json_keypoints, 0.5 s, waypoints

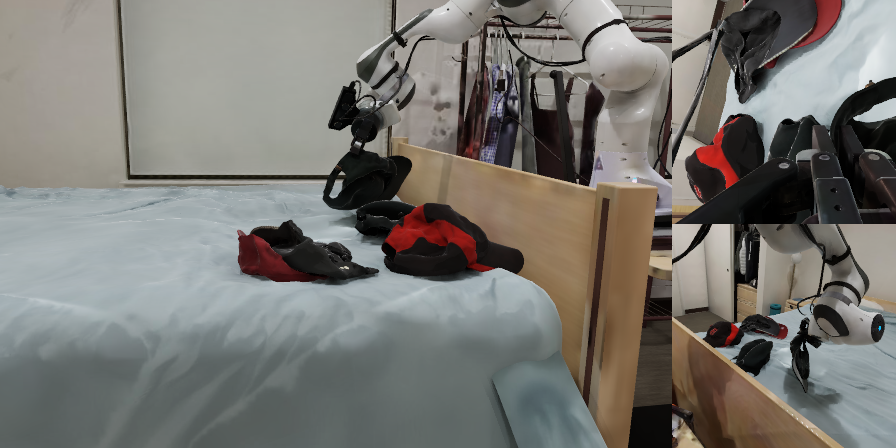R 599 -224 185, 39 80 -45, 23 -56 -79, 10. Camera 877 1211 304, -16 -97 -20, -99 16 0
{"arm": {"points": [552.3, -320.2, 239.6, 596.0, -215.8, 197.0, 602.9, -232.4, 173.5]}}

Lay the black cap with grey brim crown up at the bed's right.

{"arm": {"points": [539.1, -345.3, 191.5, 616.2, -253.3, 181.0, 613.8, -255.7, 161.3]}}
